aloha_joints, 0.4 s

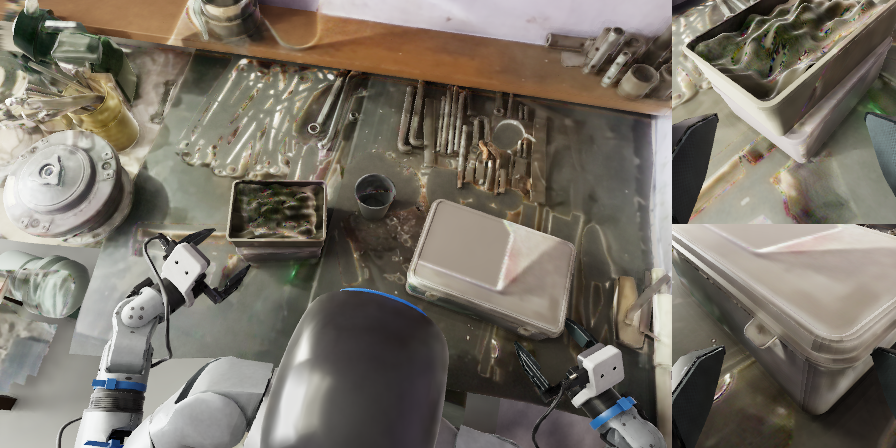R joints 15 -36 -26 1 31 -2 70, 220 -248 56, 71 66 -26, 69 -73 4, 82. L joints 44 40 41 -30 -35 6 -41, 198 260 84, 88 -36 -31, -43 -88 -20, 79. Camera -10 17 740, 42 12 -90, 29 -96 0
[0.763, 0.698, 0.723, -0.517, -0.619, 0.103, -0.710, 0.97, 0.258, -0.620, -0.458, 0.023, 0.533, -0.032, 1.221, 1.00]

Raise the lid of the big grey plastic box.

[0.600, 0.989, 0.730, -0.787, -0.988, 0.462, -0.444, 0.83, 0.308, -0.656, -0.494, -0.163, 0.588, 0.121, 1.135, 1.00]
